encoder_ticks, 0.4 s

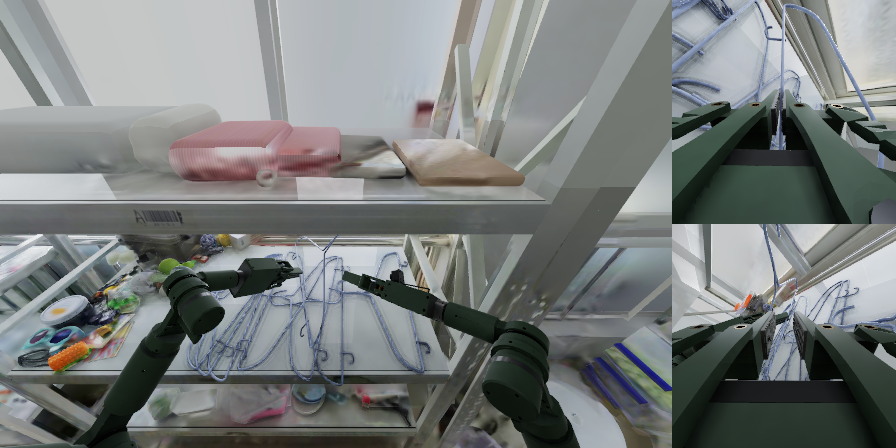R joints 110 -103 52 120 8 -72 -133, 515 -42 185, 65 69 -31, 32 -62 -72, 22. L joints -106 -95 131 -118 0 80 -78, 626 122 93, 66 -48 -58, 24 -60 77, 4. Torso joints 246. Base. Camera 107 0 622, 83 0 -55, 0 -100 0
3303,873,2638,3409,2135,1232,536,22,841,962,3541,700,2049,2956,1157,4,246,0,0,2048

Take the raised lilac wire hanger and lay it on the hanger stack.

3177,851,2674,3322,2318,1565,472,24,990,1062,3400,686,1688,2582,1354,0,246,0,0,2048
